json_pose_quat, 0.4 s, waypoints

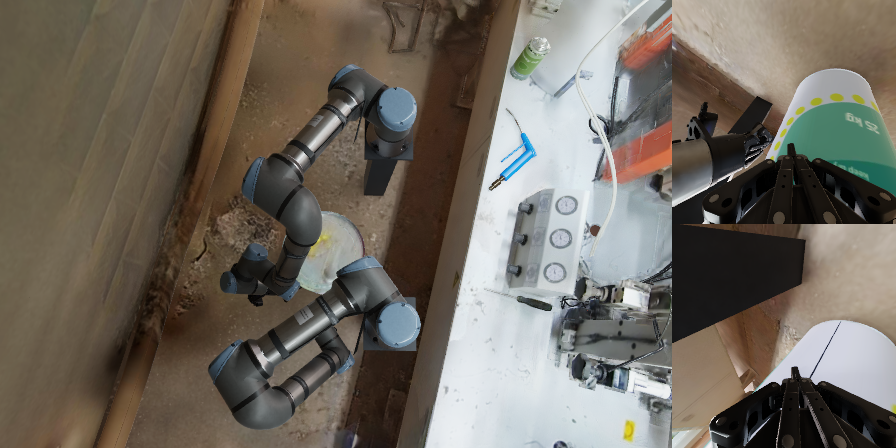R -156 -200 -388, 48 55 -68, -81 -1 -58, 0. L -310 -181 -322, 71 1 -70, -33 88 -33, 0. Camera -165 -284 1435, 0 20 -98, 100 2 0
{"right": {"position": [-0.156, -0.200, -0.388], "rotation": [0.398, -0.710, 0.581, -0.013], "gripper": 0.000}, "left": {"position": [-0.310, -0.181, -0.322], "rotation": [0.375, -0.224, 0.895, -0.089], "gripper": 0.000}}

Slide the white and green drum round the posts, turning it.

{"right": {"position": [-0.150, -0.178, -0.384], "rotation": [0.399, -0.722, 0.566, -0.012]}, "left": {"position": [-0.305, -0.164, -0.320], "rotation": [0.382, -0.235, 0.889, -0.091]}}
